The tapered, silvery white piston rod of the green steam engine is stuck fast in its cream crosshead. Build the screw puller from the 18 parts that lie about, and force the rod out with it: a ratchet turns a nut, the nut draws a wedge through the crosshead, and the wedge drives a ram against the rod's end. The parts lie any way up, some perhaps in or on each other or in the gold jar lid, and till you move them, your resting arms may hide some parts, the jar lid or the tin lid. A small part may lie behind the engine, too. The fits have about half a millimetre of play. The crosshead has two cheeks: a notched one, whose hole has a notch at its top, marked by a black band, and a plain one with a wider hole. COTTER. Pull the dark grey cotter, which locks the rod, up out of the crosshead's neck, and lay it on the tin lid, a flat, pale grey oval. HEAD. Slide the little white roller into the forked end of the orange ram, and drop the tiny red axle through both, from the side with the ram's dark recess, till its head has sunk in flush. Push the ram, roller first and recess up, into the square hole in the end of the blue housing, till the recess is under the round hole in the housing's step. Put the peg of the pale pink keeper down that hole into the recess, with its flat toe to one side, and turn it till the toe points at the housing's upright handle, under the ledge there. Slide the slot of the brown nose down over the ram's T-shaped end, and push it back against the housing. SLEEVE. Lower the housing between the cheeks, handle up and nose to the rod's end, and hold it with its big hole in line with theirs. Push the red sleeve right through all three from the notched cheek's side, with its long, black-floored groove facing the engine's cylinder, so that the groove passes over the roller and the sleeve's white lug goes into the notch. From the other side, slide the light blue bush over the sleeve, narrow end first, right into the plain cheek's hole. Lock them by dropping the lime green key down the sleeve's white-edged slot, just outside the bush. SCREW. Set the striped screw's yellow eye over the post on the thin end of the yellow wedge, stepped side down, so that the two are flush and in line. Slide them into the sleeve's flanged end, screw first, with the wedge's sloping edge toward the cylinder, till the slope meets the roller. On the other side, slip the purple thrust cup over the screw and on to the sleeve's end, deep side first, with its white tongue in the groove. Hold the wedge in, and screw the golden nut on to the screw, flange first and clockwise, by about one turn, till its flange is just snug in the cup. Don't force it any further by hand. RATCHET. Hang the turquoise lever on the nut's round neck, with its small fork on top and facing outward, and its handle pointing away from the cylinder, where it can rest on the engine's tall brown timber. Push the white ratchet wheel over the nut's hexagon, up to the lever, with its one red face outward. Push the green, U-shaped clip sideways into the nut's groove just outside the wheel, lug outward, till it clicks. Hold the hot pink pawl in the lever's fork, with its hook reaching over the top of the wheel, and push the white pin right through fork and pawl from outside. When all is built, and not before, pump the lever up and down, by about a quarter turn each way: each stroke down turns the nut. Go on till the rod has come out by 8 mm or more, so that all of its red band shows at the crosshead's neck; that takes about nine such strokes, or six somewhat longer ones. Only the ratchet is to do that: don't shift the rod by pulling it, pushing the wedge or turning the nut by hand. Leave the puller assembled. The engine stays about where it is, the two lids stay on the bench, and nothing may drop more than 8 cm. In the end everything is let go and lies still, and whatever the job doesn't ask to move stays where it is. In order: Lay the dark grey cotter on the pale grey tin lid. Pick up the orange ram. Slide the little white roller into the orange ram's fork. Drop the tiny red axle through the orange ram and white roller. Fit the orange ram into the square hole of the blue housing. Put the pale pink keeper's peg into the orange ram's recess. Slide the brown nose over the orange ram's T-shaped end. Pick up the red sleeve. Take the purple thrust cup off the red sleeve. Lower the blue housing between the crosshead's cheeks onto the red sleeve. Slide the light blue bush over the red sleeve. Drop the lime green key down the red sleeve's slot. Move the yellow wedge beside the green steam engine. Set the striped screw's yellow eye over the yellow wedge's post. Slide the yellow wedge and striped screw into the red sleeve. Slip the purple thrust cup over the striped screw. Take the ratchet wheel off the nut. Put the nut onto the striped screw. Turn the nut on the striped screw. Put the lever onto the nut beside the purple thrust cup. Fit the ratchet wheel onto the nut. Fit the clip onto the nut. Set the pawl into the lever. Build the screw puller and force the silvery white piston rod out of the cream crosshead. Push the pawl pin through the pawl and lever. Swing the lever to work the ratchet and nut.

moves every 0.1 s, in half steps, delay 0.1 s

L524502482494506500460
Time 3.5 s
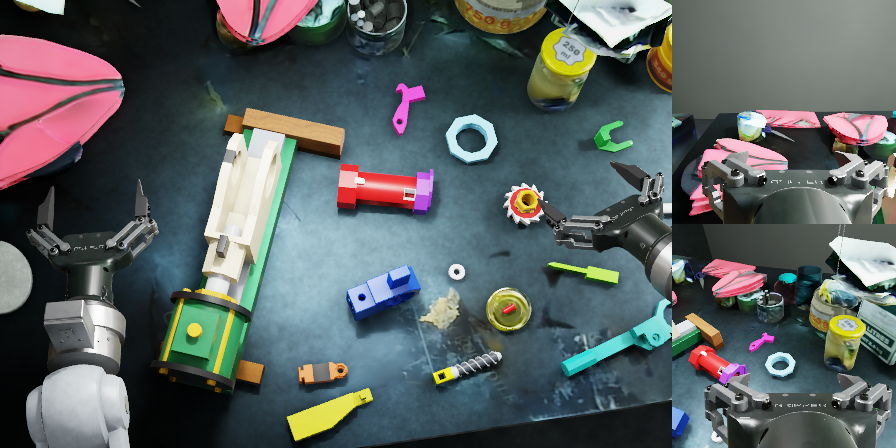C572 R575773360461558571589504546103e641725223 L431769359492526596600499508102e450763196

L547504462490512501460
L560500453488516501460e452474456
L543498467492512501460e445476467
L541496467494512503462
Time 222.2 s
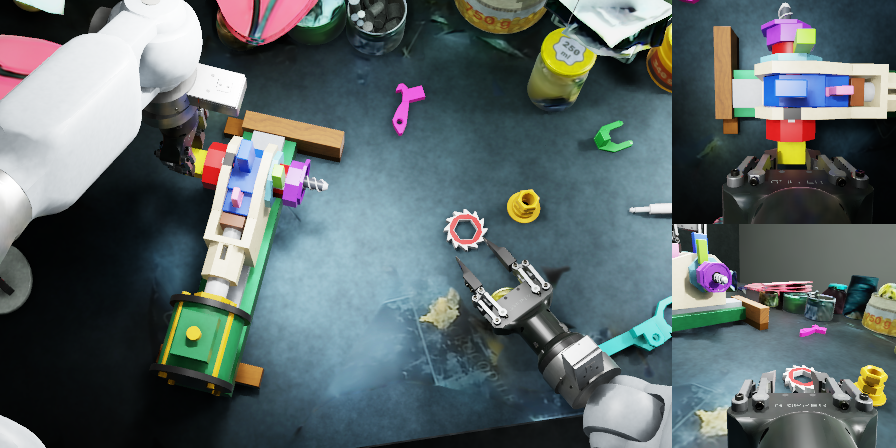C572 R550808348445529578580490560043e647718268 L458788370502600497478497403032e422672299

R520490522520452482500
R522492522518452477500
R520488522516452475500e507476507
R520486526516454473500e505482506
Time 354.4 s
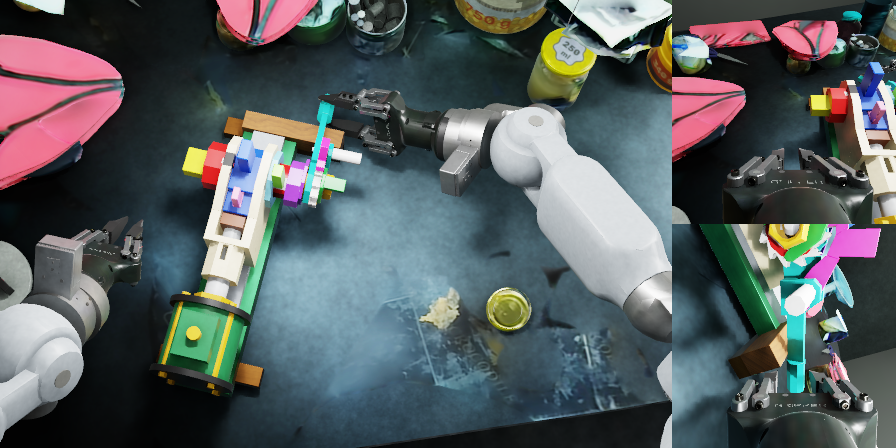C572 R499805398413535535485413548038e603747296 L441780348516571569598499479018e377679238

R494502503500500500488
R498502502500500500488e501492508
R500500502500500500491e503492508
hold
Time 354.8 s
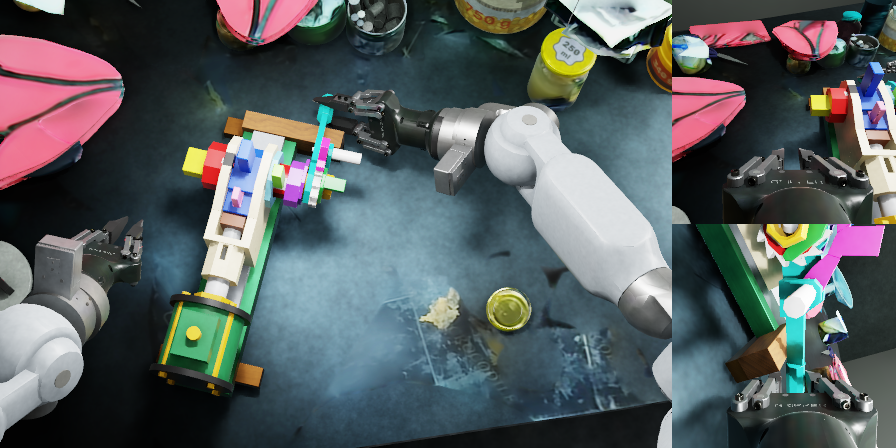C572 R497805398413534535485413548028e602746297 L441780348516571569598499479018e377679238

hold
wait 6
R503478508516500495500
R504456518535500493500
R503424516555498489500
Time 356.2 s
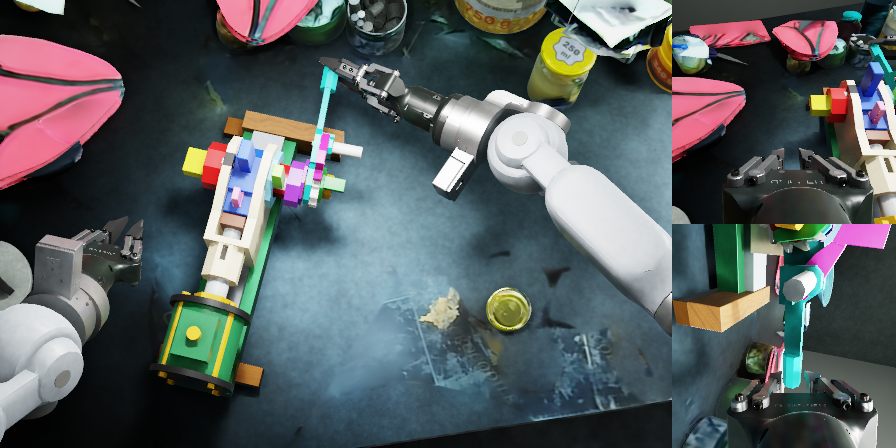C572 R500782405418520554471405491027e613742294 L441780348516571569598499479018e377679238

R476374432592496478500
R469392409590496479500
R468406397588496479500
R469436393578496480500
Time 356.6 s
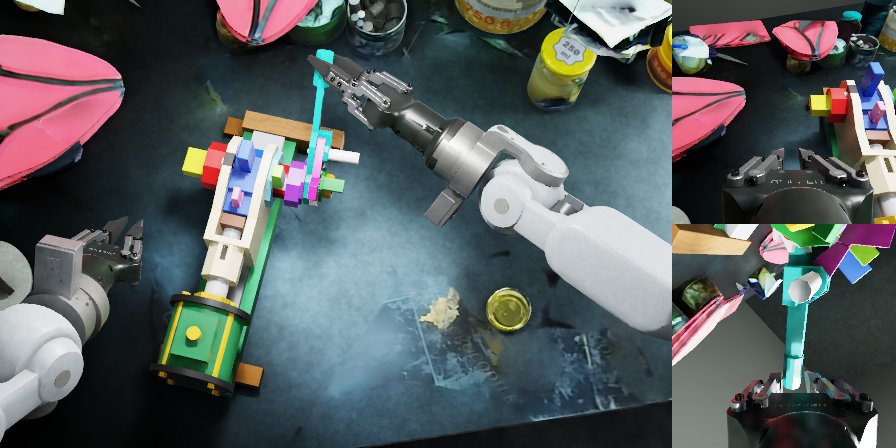C572 R497757392419494559456439434027e622738289 L441780348516571569598499479018e377679238

R472452397570498482500
R479476416553498486500
R482488430541498489500
R491498465523500494500e496516480
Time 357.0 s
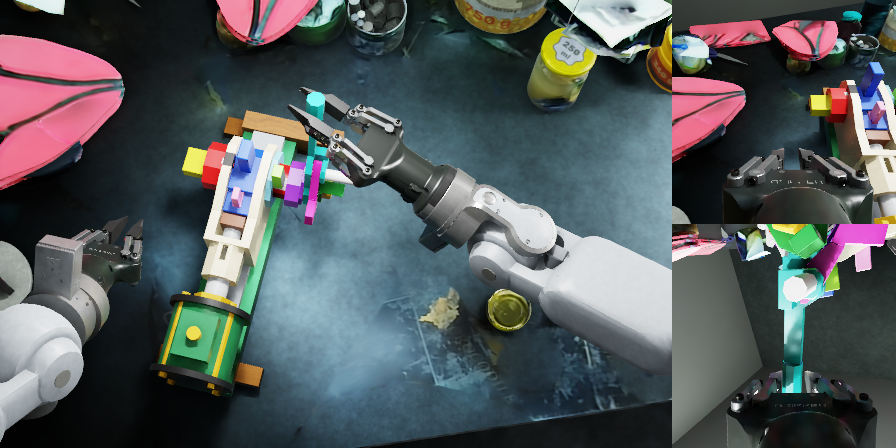C572 R492747374417477551452482414027e625738285 L441780348516571569598499479018e377679238

R497502486e495514484
R506506523482500504500
R510512545465500509500
R518522572449500514500
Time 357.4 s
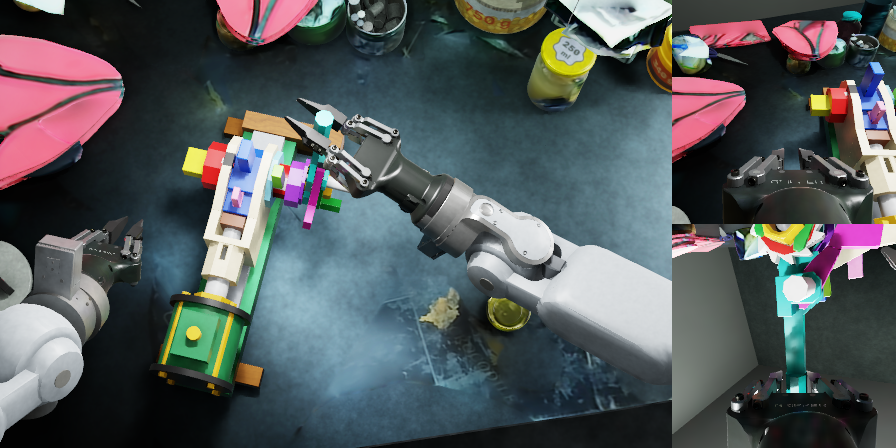C572 R492749373417478551453478415027e624740284 L441780348516571569598499479018e377679238

R521536586435500515500
R522556592424500518500
R522572592418500521500e472510522
R521598582412500521500
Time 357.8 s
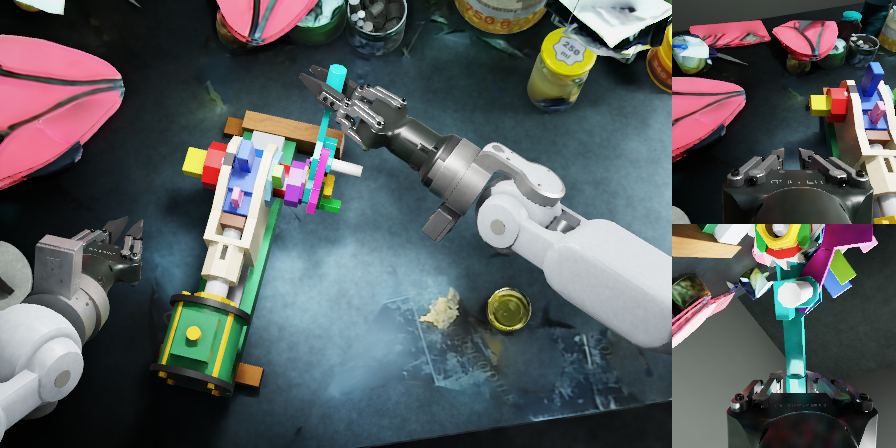C572 R495759390418497557459433438027e622740287 L441780348516571569598499479018e377679238

R522614574408502520500
R516624549408502520500
R511628531410502519500
R511626509418502515500
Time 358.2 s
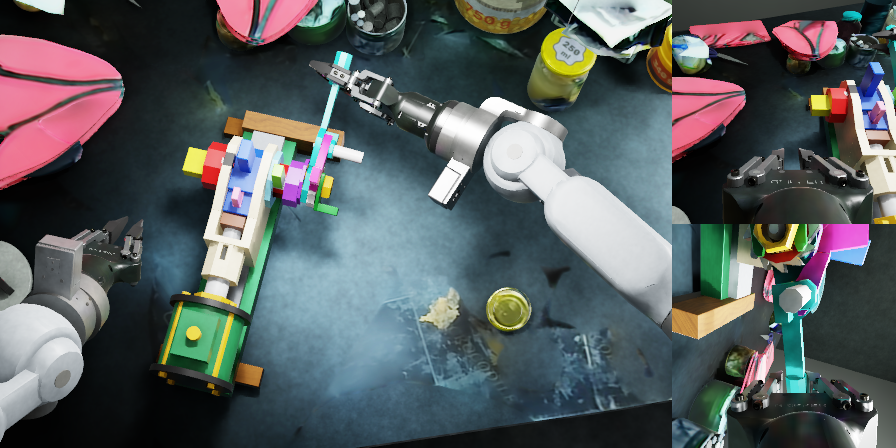C572 R497781401416520550475403495027e613743293 L441780348516571569598499479018e377679238

R510624495427502512500
R507602485441502509500
R508584481453502506500
R511554489474500500500e489496513
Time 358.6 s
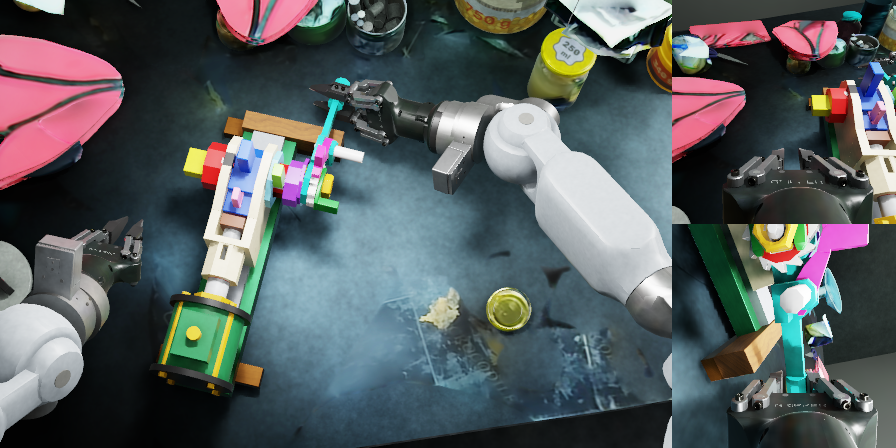C572 R496801399412532536486412545027e604745297 L441780348516571569598499479018e377679238

R512530497492500497500e501492510
R513492509517500491500
R511468515533500489500
R505428516553500486500
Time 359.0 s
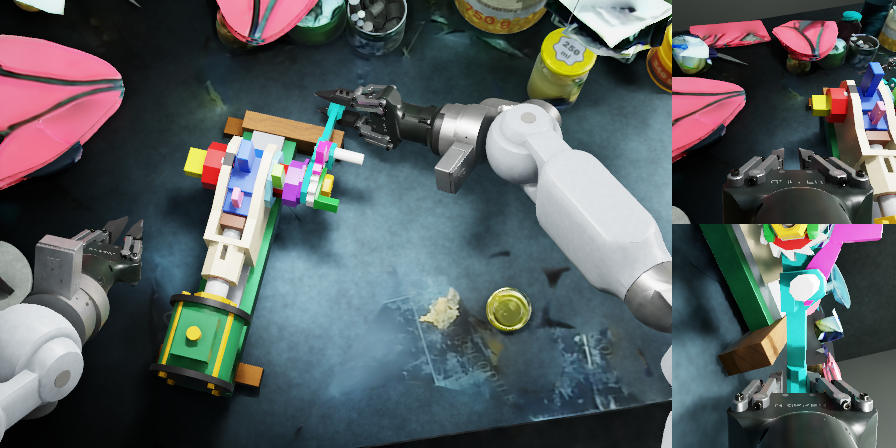C572 R499801402414533540482409537027e605744297 L441780348516571569598499479018e377679238

R501406514567498486500
R495384494580496483500
R492374481586498479500
R482370450590498479500
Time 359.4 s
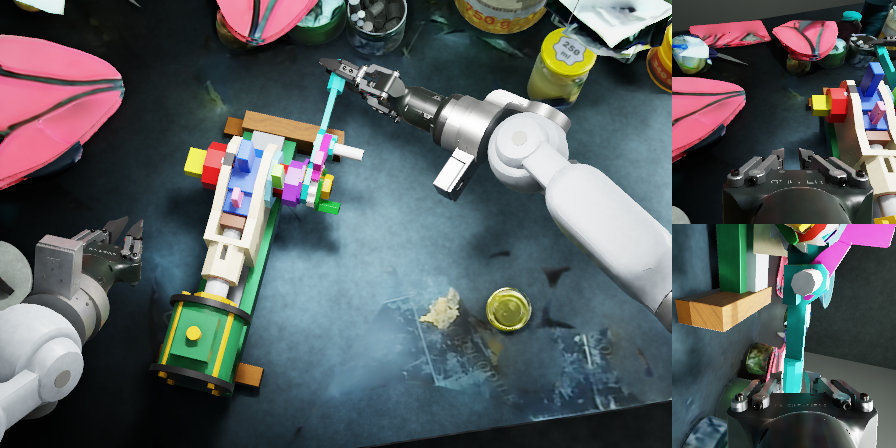C572 R500779404418518555468407483027e615741294 L441780348516571569598499479018e377679238

R478372432592496480500
R472394407590496479500e544478480
R470406399588496479500e535480485
R469436391578496480500
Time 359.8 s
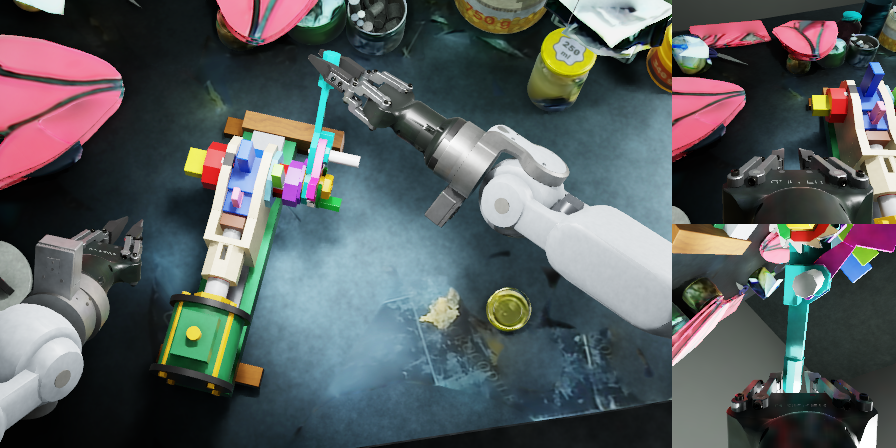C572 R496754389419491558456445429027e623737289 L441780348516571569598499479018e377679238

R474454400570498482500
R477478414553498486500
R482486432543498490500
R491498463523500494500e496520478
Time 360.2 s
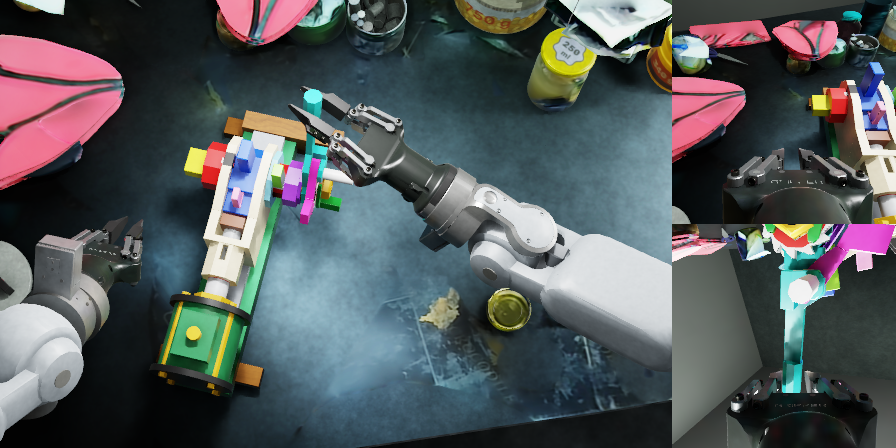C572 R492747372417476550452486413027e625737286 L441780348516571569598499479018e377679238

R495502488e496518480
R506506523482500504500
R510510545465500509500
R518522570449500514500
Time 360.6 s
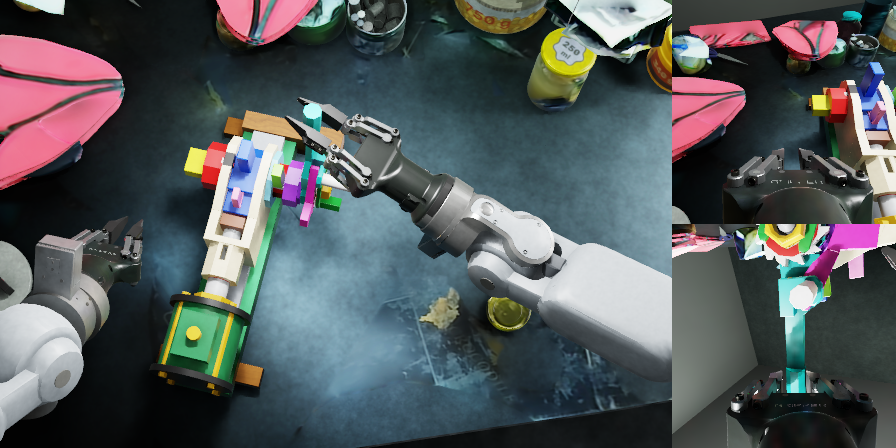C572 R492749374417478551453478415027e625739285 L441780348516571569598499479018e377679238

R521536584435500515500
R522558592424500518500e481508514
R526576596416502519500e472512520
R527604589410502521500
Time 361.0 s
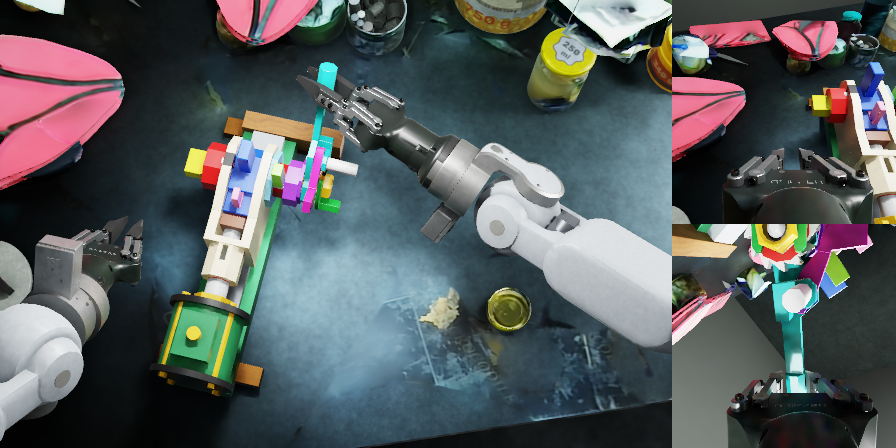C572 R495761392418499557461427443027e621739288 L441780348516571569598499479018e377679238

R524620576408502520500
R522634554408502518500
R517638532410502517500
R511630509418502515500
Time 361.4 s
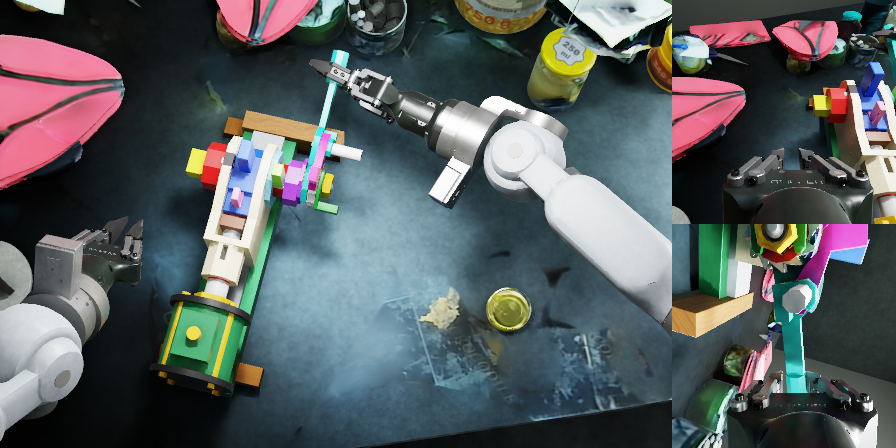C572 R497781401416519550475403495027e613742293 L441780348516571569598499479018e377679238

R507620493425502512500
R505596484441502509500
R506578480453500506500
R507550489474500502500e489496513
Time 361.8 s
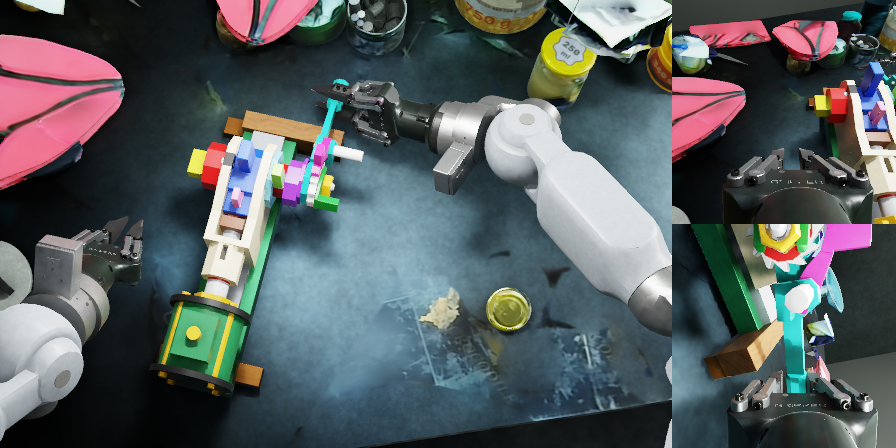C572 R497802399412533536486412545027e604745297 L441780348516571569598499479018e377679238

R508522499494502500500e501492510
R506512499
R504512496
R504510496
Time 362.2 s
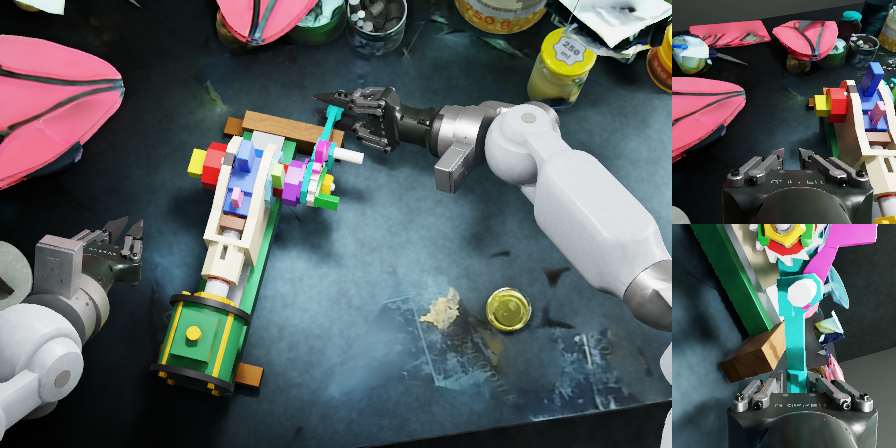C572 R497804399413533536487413547027e603744298 L441780348516571569598499479018e377679238

R504510496
R504510496
R504508496
R504506498
R502506498
R502504498
R502504498
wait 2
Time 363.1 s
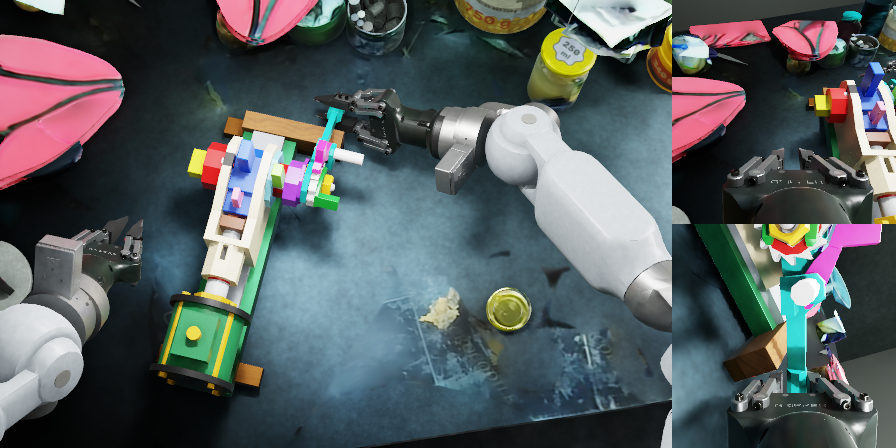C572 R497805399413533535486413547027e604744298 L441780348516571569598499479018e377679238

hold
R503480510516500495500
R506458521535500491500
R502418522555498489500
R491388517567496488500
R482362500579496487500
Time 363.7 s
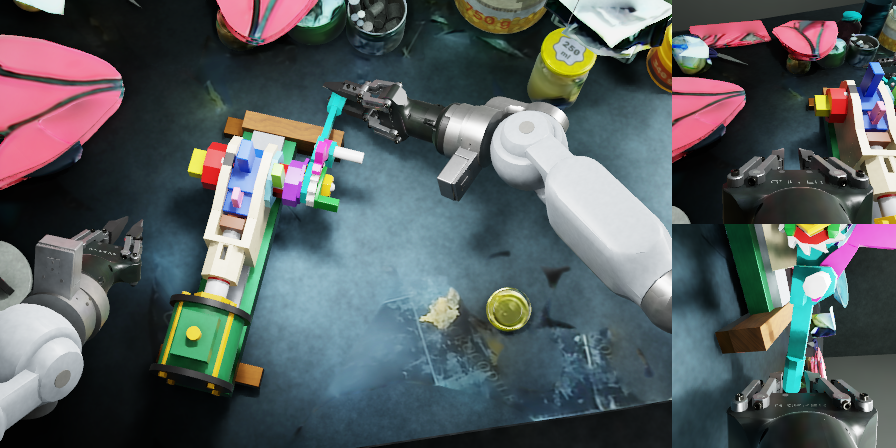C572 R501797403417531546476405521027e609742296 L441780348516571569598499479018e377679238

R479350484588496485500
R472350453592494484500
R469352435596494482500
R463372411592494484500
